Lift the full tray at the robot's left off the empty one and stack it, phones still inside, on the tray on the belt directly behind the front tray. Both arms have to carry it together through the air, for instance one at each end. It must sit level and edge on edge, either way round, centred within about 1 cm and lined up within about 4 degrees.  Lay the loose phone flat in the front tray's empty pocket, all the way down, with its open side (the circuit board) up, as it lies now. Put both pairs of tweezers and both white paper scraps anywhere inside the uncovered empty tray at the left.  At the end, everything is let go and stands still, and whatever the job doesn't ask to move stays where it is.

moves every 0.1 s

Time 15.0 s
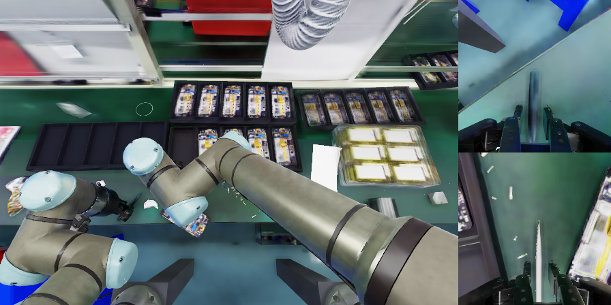C569 R455671283499600500482500402023 L412672265500600500419500559028

R501508501 L499507499
R500504501 L499504500
R501502501 L500502499
R500500500500500500476 L500500499500500500471
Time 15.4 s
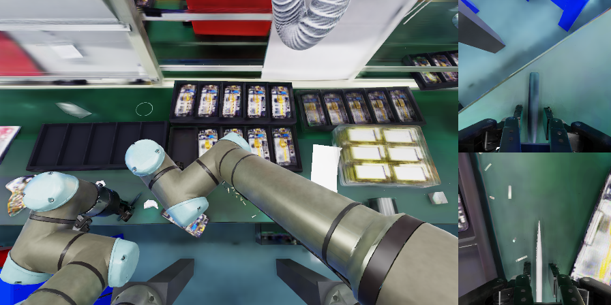C569 R455673283499600500482500402023 L412673265500600500419500559028

R500500500500500500476 L500500499500500500471
R500489501500500500476 L500490500500499500472
R501479501500500500490 L500479500500499500487
R500470501500500500493 L500470501500500500488
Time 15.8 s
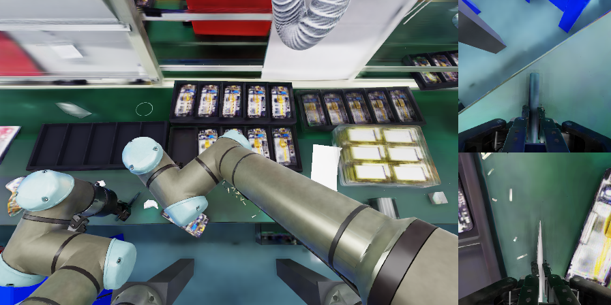C569 R455669283500600499482499402007 L412668265500600500419500558012

R500469501500500500493 L500471500500500500488
R499479501501500500493 L500482501
R499490501 L500492501
hold
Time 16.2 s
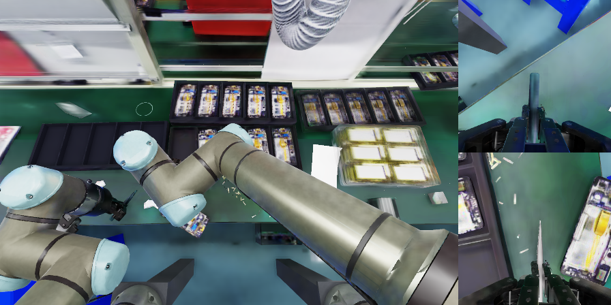C569 R455663283500600500482500402007 L412663265500600500419500558012

hold
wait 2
R495499508500506500493 L493499504
R490499515500512500493 L487499509500498500490
R478500533500527500493 L471500520500495500490
